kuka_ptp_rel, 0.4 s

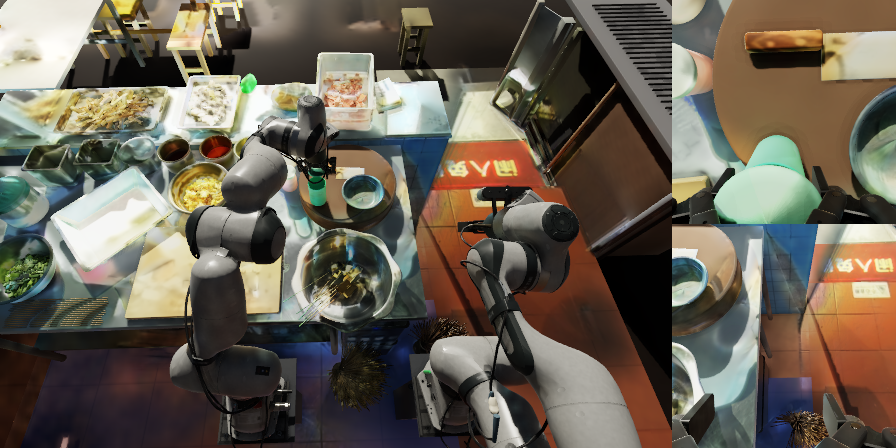R joints -2 -64 -9 -164 -5 128 -6, 347 -362 391, 48 1 -88, -2 -100 -2, 89. L joints -7 35 -13 -82 7 116 -16, 684 95 207, 0 -2 -100, -9 -100 2, 67. Camera -122 49 1249, 50 -1 -87, -3 -100 0

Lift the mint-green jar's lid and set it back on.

L: PTP_REL {A1 0.02, A2 1.04, A3 0.10, A4 -2.05, A5 0.36, A6 2.97, A7 -0.33}
L: GRIP(28.0)
